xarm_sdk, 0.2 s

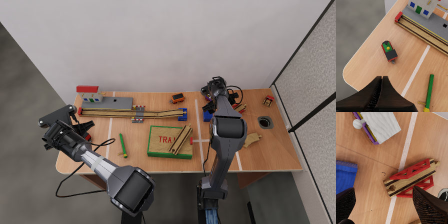R 381 -256 79, 13 -33 -94, 25 -90 35, 75. L 187 356 219, 39 25 -88, 54 -84 0, 1. Camera -130 13 921, 50 -1 -86, -2 -100 0
right.set_servo_cartesian([380.8, -256.4, 79.5, 159.4, -2.1, 16.4])
right.set_gripper_position(635)
left.set_servo_cartesian([187.3, 356.2, 218.8, -179.8, -27.8, 32.7])
left.set_gripper_position(10)

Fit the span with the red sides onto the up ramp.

right.set_servo_cartesian([383.1, -274.3, 77.6, 157.2, 5.4, 38.4])
right.set_gripper_position(637)
left.set_servo_cartesian([187.4, 356.2, 218.9, -179.8, -27.8, 32.7])
left.set_gripper_position(12)
